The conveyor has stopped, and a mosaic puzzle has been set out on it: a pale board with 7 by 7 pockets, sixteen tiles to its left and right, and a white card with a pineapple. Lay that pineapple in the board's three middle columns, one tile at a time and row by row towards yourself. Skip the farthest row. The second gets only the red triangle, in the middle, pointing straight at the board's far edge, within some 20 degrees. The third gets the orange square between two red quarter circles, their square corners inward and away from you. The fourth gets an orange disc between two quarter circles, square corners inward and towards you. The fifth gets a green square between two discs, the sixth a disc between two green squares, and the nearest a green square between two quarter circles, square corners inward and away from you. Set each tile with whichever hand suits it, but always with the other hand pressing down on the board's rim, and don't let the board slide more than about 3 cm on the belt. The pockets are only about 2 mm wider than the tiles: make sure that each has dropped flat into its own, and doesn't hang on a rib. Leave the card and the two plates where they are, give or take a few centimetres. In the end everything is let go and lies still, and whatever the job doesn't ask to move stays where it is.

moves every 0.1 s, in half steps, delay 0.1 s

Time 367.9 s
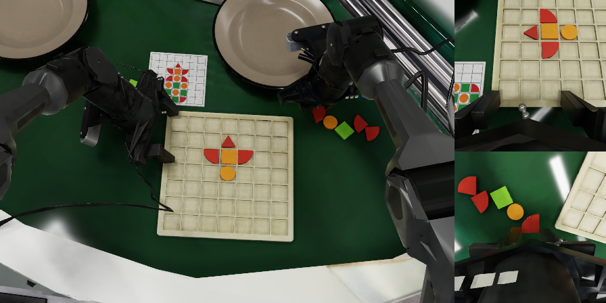C568 R552709351499600502404499473024 L490714340550586498496500400076

R501494492 L492532487491498505500
R499494492 L492532487491498505500
R499494492 L492532485490498503500
R501494492 L492532485491498505500
R501494492 L492532487491498505500
R501494492 L492532487490498503500
R501494492 L492532487491498505500
R501494492 L492532485491498505500
R485492482499486504490 L492532487490498503500
R470490472501470508490 L492532487491498505500
R457488465505458509490 L492532485491498505500
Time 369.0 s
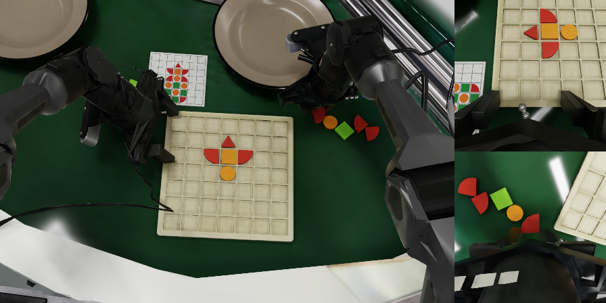C568 R551708350498600501404499470024 L490714340550586498496500400076

R451486466508454511490 L494532485490498503500
R448488471510452513490 L492532487491498505500
R450490470512452513490 L492532487491498505500
R452492470512454513490 L492532487490498503500
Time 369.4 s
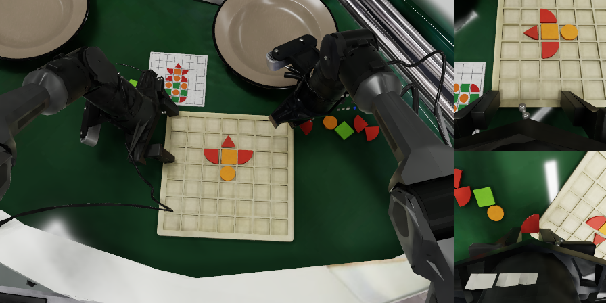C568 R544707344492600502415494448024 L490714340550586498496500400076

R452492470514454512490 L492532487490498503500
R449494468513456510490 L492532485491498505500
R449496468513456510490 L492532487491498505500
R450498470513456510490 L492532487491498505500
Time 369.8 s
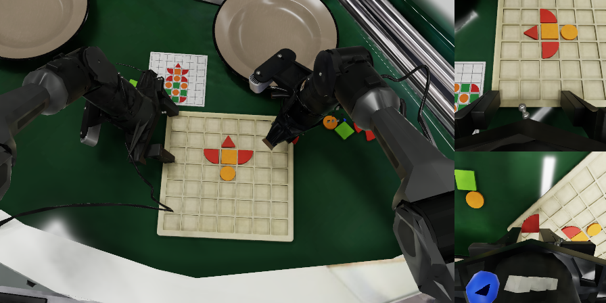C568 R537706339485599505431493428024 L490714340550586498496500400076

R450500470515456510490 L492532487490498503500
R450500470515456510490 L492532487490498503500
R450502470515458510490 L492532485491498505500
R450502470515458510490 L492532487491498505500
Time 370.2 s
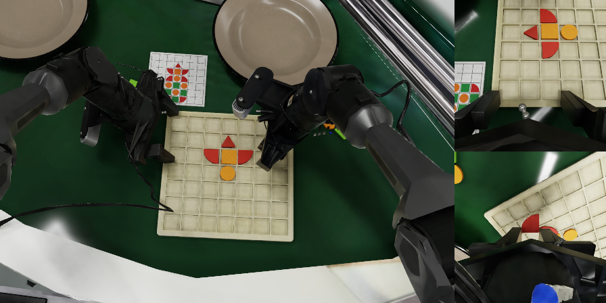C568 R530706334479598507452496412024 L490714340550586498496500400076

R450504470517458510490 L492532487491498505500
R448506471517458508490 L492532487490498503500
R450506470517460508490 L492532487490498503500
R463504481513474506490 L492532485491498505500
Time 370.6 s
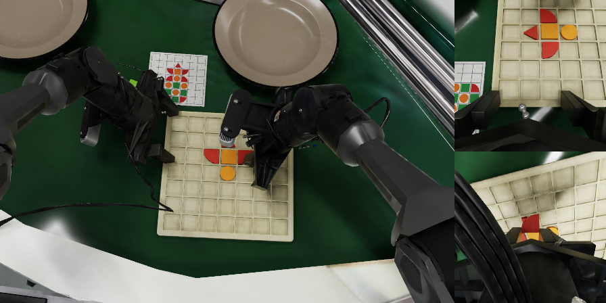C568 R523706328473596509475502403024 L490714340550586498496500400076

R468504484511478505490 L492532485491498505500
R470504486511480505490 L492532487491498505500
R472506484511478505490 L492532487490498503500
R476506487509484505490 L492532487490498503500
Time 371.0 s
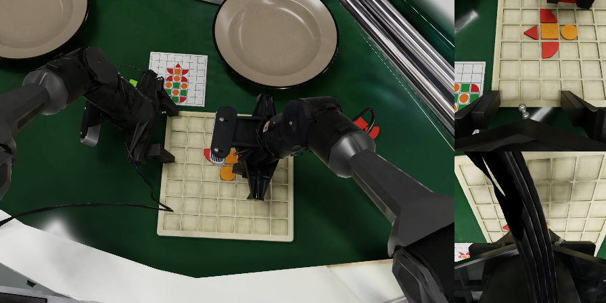C568 R518706325470595511490508401024 L490714340550586498496500400076

R485510494503492504490 L492532485491498505500
R492514497496498503490 L492532485491498505500
R494520499492500501490 L494532487490498503500
R496524499490500501490 L492532487490498503500
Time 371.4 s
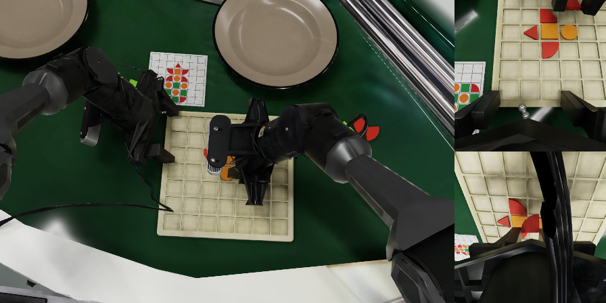C568 R516707324469595511496510401024 L490714340550586498496500400076

R496526499488500502490 L492532487491498505500
R496520501490500501490 L492532487491498505500
R496514501492502501490 L492532485490498503500
R498508502494502503490 L492532485490498503500
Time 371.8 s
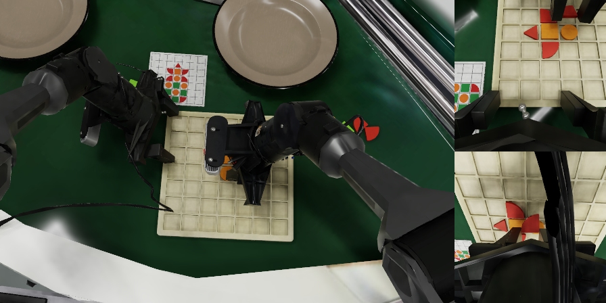C568 R516710324470595507497507400024 L490714340550586498496500400076

R500506500 L492532487491498505500
R500506500 L492532485491498505500
R500506500 L492532487490498503500
R500506500 L492532487491498505500
R500506500 L492532487491498505500
R500506500 L492532485490498503500
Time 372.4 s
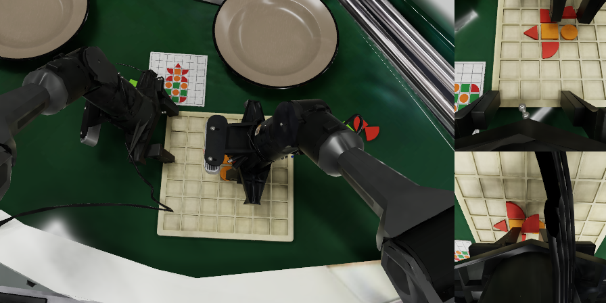C568 R516710324470595507497506400024 L490714340550586498496500400076

R498506500 L492532485490498503500
L492532485491498505500
L492532487491498505500
L492532487491498505500
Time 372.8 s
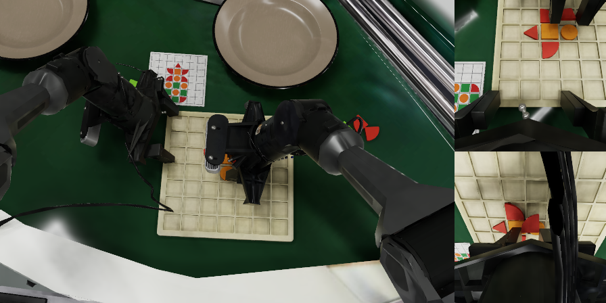C568 R516711324469595506496504400024 L490714340550586498496500400076

L492532485490498503500
R500508500 L492532487490498503500
R500514500498500498490 L492532487491498505500
R502520498496500497490 L492532485491498505500
R502522498496500497490 L492532485490498503500
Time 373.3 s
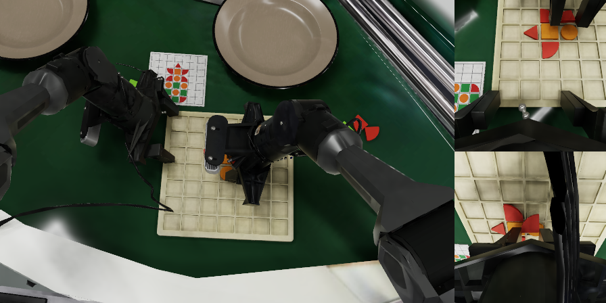C568 R516712324469595504496503400024 L490714340550586498496500400076

R503520496496500497490 L492532487490498503500
R503516494 L492532487491498505500
R504518483494498497490 L492532487491498505500
R503520473493498495490 L492532487491498505500
R503520465491496495490 L492532487490498503500
R502522457491496495490 L492532485490498503500
R517522459489500493490 L492532485491498505500
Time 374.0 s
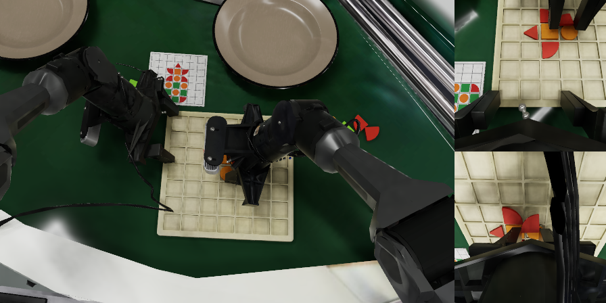C568 R516713324470595503496502400024 L490714340550586498496500400076

R528522464489502493490 L492532487491498505500
R524520471491502495490 L492532487491498505500
R519518473491502495490 L492532487491498505500
R519520475491502495490 L492532485490498503500
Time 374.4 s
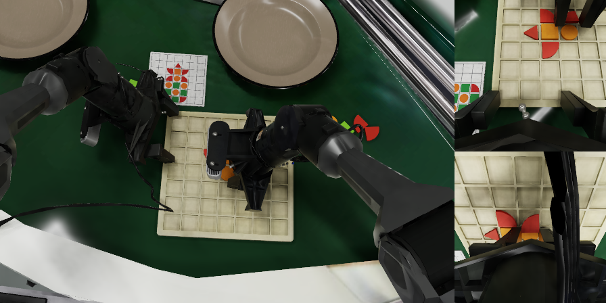C568 R517713322470595503496501400024 L490714340550586498496500400076

R523522475489502493490 L492532487490498503500
R530522482491504495490 L492532487491498505500
R537522489491508495490 L492532485491498505500
R533520488491506495490 L492532485491498505500
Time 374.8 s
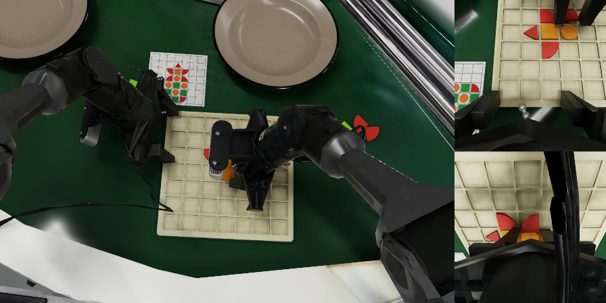C568 R518713322470595503494501400024 L490714340550586498496500400076

R524516487493502495490 L492532487491498505500
R520520483493500495490 L492532487490498503500
R520522481491500493490 L492532485490498503500
R513522476491498493490 L492532485491498505500
R506522471491496493490 L492532485491498505500
R506522469491494493490 L492532485491498505500
R504514481495496495490 L492532487491498505500
R501508494497498496490 L492532487490498503500
R503508494 L492532487491498505500
R503508492 L492532485491498505500
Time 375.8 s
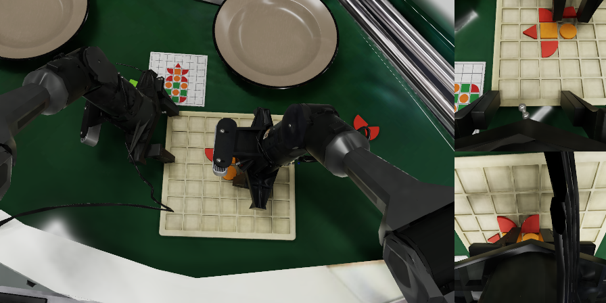C568 R519714323470595503492501400024 L491714340550586498496500400076

R503508492 L492532485490498503500
R503508492 L492532487491498505500
R503508492 L492532485491498505500
R503508492 L492532485490498503500
R503508492 L492532487491498505500
R503508492 L492532487491498505500
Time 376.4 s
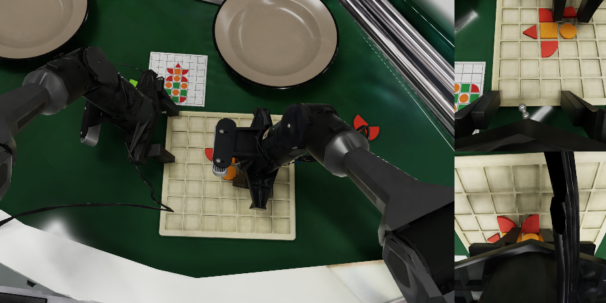C568 R519714323470595503493501400024 L491714340550586498496500400076

R501508494 L492532485490498503500
R501508494 L492532487491498505500
R503508492 L492532485491498505500
R503508492 L492532485490498503500
R503508494 L492532487491498505500
R501506494498500498514 L492532487491498505500
R501506494498500498509 L492532487490498503500
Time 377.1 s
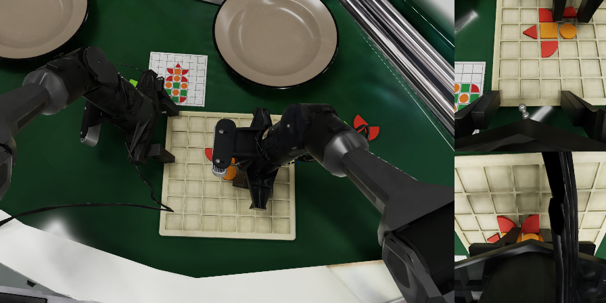C568 R519714323470596503493501400025 L491714340550586498496500400076

R502490498502500502505 L492532485491498505500
R498472502506500503500 L492532487491498505500
R501466506509502505500 L492532487490498503500
R503462508509504505500 L492532487491498505500
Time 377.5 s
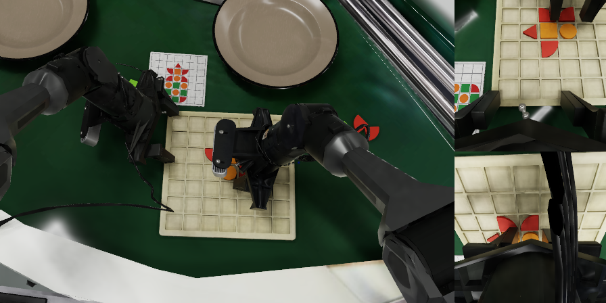C568 R519713323470595503494501400033 L491714340550586498496500400076

R505474507506504503500 L492532485491498505500
R505486507 L492532485490498503500
R505498505500502502478 L492532487491498505500
R504504503498502500478 L492532485491498505500
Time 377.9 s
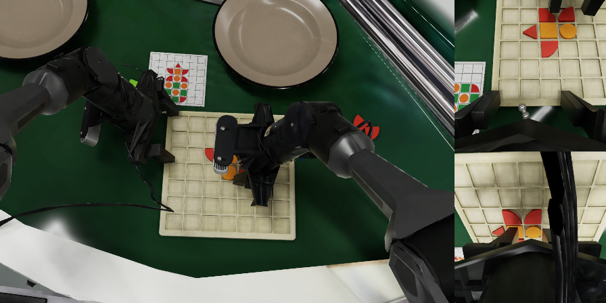C568 R519710323469595506494504400027 L491714340550586498496500400076

R503516504496502499479 L492532485490498503500
R501528504494502499488 L492532487491498505500
R502530500494502499500 L492532485491498505500
R503526496494502499500 L492532485490498503500
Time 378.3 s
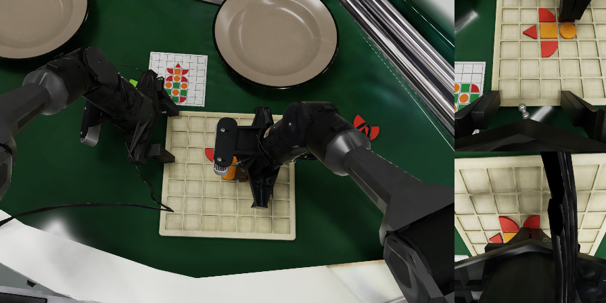C568 R520713323471596502493500400000 L491714340550586498496500400076

R502518486496500499500 L492532487491498505500
R501520476494500497500 L492532485491498505500
R499518474494498499500 L492532485490498503500
R500514472 L492532487491498505500
R503518473494500497500 L492532487491498505500
R503520473494498497500 L492532485490498503500
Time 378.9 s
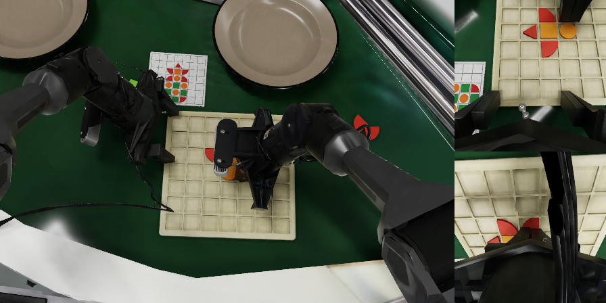C568 R520714323471596502493500400000 L491714340550586498496500400076

R516518486494504497500 L492532487490498503500
R532516498494510499500 L492532485491498505500
R534514496494510499500 L492532485491498505500
R536512495494510499500 L492532485491498505500
R531516492494506497500 L492532487491498505500
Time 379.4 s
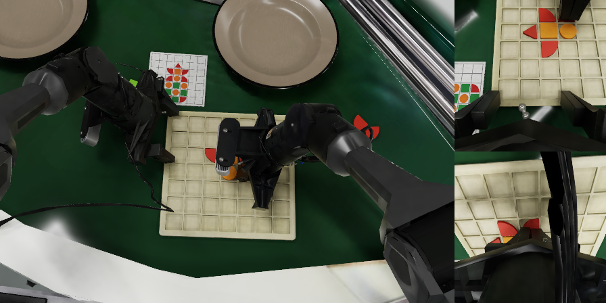C568 R521714323470595502491499400000 L491714340550586498496500400076

R527518490493504495500 L492532487491498505500
R521516491496502497500 L492532487491498505500
R519512491 L492532487490498503500
R513494492502500498500 L492532487490498503500
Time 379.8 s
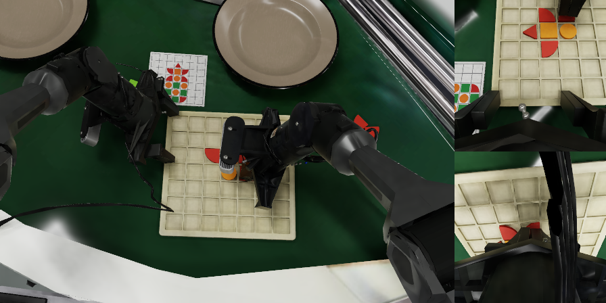C568 R522714323470595502489499401000 L491714340550586498496500400076

R509476493506500501500 L492530487491498505500
R509464493508500501500 L492530487491498505500
R504454497513500504500 L492530487490498503500
R502456500511502505500 L492530487490498503500
R504462499509502505500 L492530487491498505500
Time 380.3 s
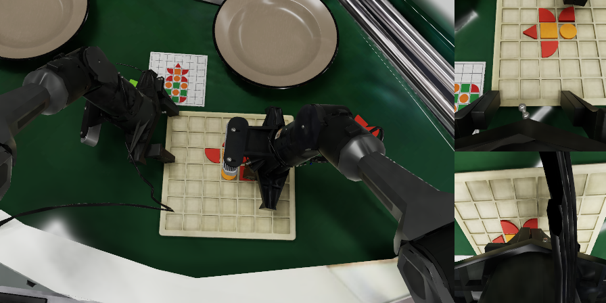C568 R523709322470595506490503401000 L491714340550586498496500400076

R504476499506502503500 L492530487493498505500
R504486499 L492530487490498503500
R504494499 L492530487490498503500
R504496499 L492530487491498505500
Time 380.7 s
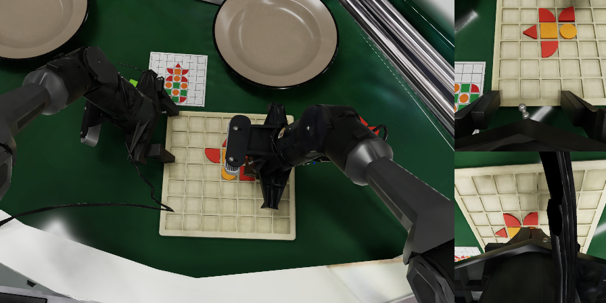C568 R523706322469595508490505401000 L491714340550586498496500400076

R502494500 L492530487493498505500
R502494502 L492530487490498503500
R502494502 L492530487490498503500
R502494502 L492530487493498505500
R502494502 L492530487493498505500
R502494502 L492530487490498503500
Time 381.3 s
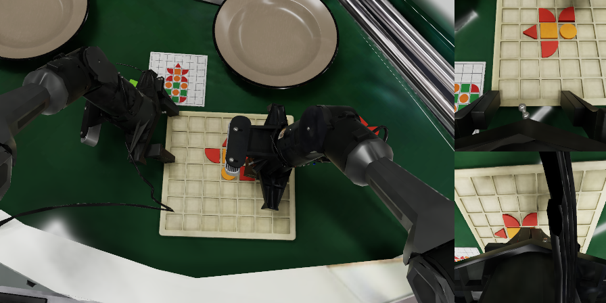C568 R523706322469595508490505401000 L491714340550586498496500400076

R503494504 L492530487490498503500
R501496504 L492530487491498505500
L492530487491498505500
L492530487490498503500
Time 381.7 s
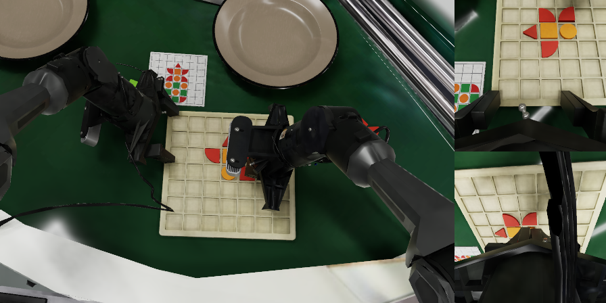C568 R523706321469595508490505401000 L491714340550586498496500400076

R503498504494516503514 L495514493496500503500
R507496507489532506507 L500500500500500500500
R509496509483544508505 L500486500504500499500
R510496513481548511500 L498474498506500497500
R508494511481548511500 L498464498510500497500
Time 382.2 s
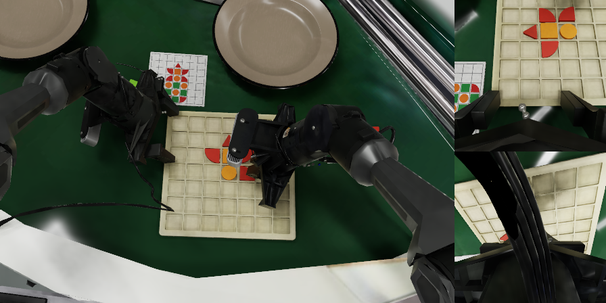C568 R525706322468594508474500403007 L491713340550586498496500400076

R506494511481548511500 L500458498512500496500
R504494512481546511507 L473466512514508502493
R502494514483542510507 L447476527517514510493
R502494512487534508500 L438482532518518512500
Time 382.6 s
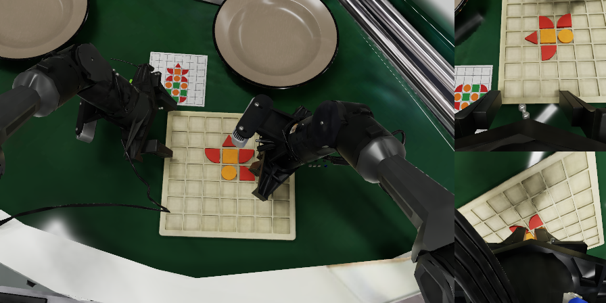C568 R526705323466594508450489414012 L488709341550586502495505400071

R502496512487532508505 L430480538520522513493
R502496512485534508500 L429480540520524515494
R502496512487532508500 L434480537518522514500
R502498512487532508500 L431482539518524518493
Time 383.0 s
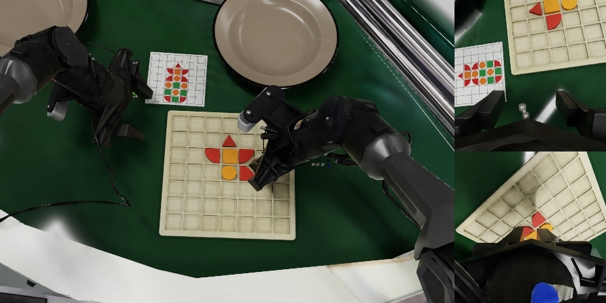C568 R527704324465593507435482426018 L477707347544590504483513402064

R501500510485534508500 L427484540519524520493
R501498510487532508500 L432488537517524518500
R502498512485532508508 L430494538515524520493
R502498512485534508508 L427496540513526522493
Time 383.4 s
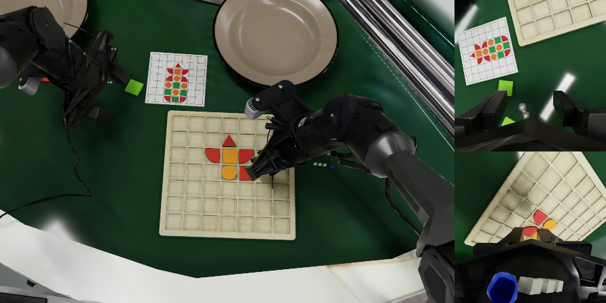C568 R528704325464593507424475440020 L466705353536593507471519406056

R502498512485530508500 L432496537513524520500
R502500512485532508500 L429498540511524523493
R502498512485534508500 L423498543511526525493
R499498510487530508500 L429498540509524525500
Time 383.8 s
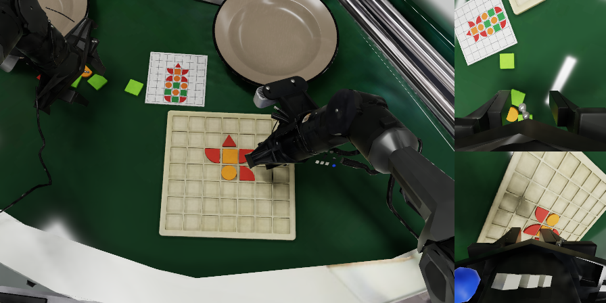C568 R529704326462592507415469457025 L455705359527596508458519411046

R502498512485532508508 L427498540510526527493
R502500512485532508508 L421498543508528527493
R502500512485530508500 L427498540507526525500
R502500512485532508500 L423498541506526527493
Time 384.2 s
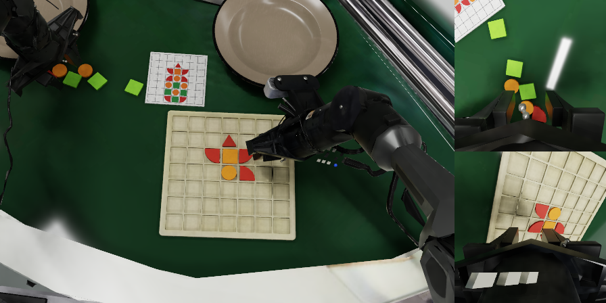C568 R530704328461592507410464475032 L444706365516598507445515418038

R502498512485534508500 L419496543506526529493
R501498510487530508500 L425494540506524527500
R502498512483534508508 L444492532507516521500
R504498514481540511508 L459492524510508515500
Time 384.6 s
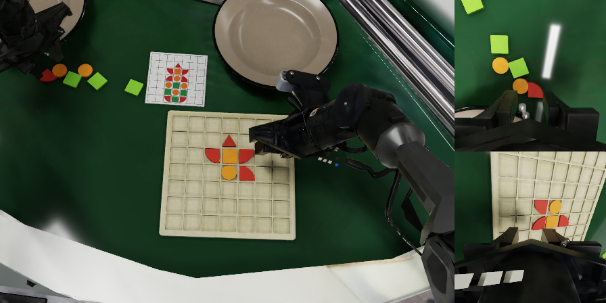C568 R531704329460591507409460495034 L435707369506600504434507426031

R504500514479544511507 L472490518509504509500
R504500514477546511500 L478488517509504507500
R504500514477546511506 L478488517509504507500
R504498514477546511505 L478488517509504507500
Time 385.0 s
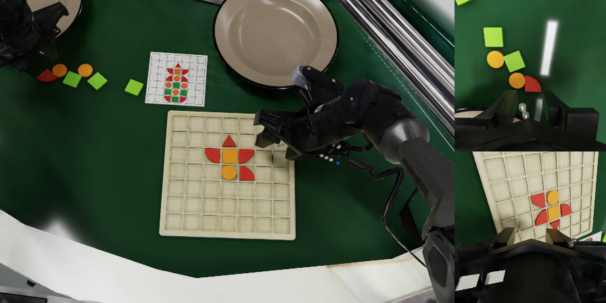C568 R532704330458590507412457521044 L434707369504600504432506427031

R506498513477546511506 L478488517509502507500
R504500514475544511500 L478488517511502507500
R504500514475544511506 L478488517511502507500
R504500512475544511505 L478488517509502507500
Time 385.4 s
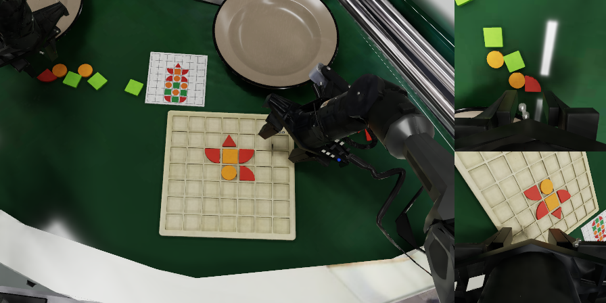C568 R533704332456589507423458549051 L434707369504600504432506427031

R506500511475546511506 L478488517509502507500
R506500511475546511500 L478488517511502507500
R504500512475546511506 L478488517511502507500
R504500512475544511505 L478488517511502507500
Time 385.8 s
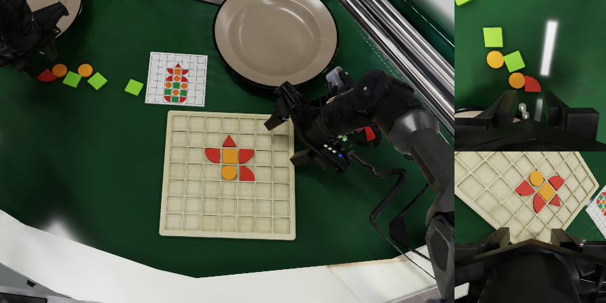C568 R535704334454588508441463572058 L434707369504600504432506427031

R504500512475544511506 L478488517509502507500
R504500512475544511500 L478488517511502507500
R504500512475544511506 L478488517511502507500
R504500512473544512505 L478488517511502507500
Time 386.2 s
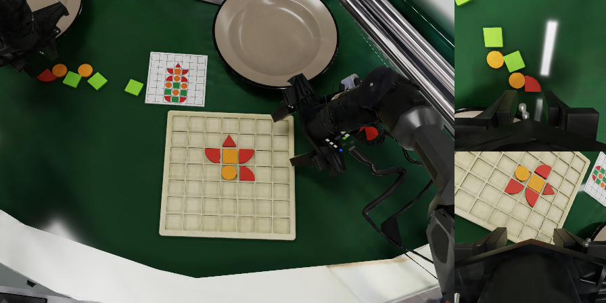C568 R537705336452588508463471588065 L434707369504600504432506427031

R503500510473544512506 L478488517511502507500
R503500510473544512500 L478488517511502507500
R503500510473544512506 L478488517511502507500
R503500510474544514505 L478488517511502507500
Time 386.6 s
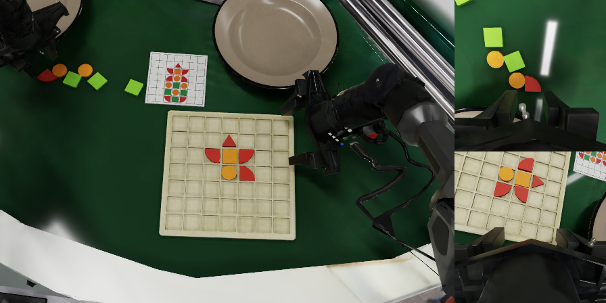C568 R539706338451587509488483598073 L433707369504600504432506427031

R501506506479528511500 L482488515509502507500
R496510503485514506500 L487490512507502505500
R494512501490504503500 L495490507
R494514499492500503500 L499492506
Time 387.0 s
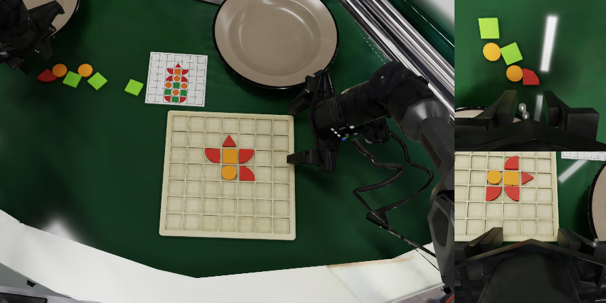C568 R540707339450586509504492600076 L431707370502600506432505427031

R494514497492500503500 L499492506
R494512499494498503500 L499490506
R494504499 L499492506
R494498499 L499492506
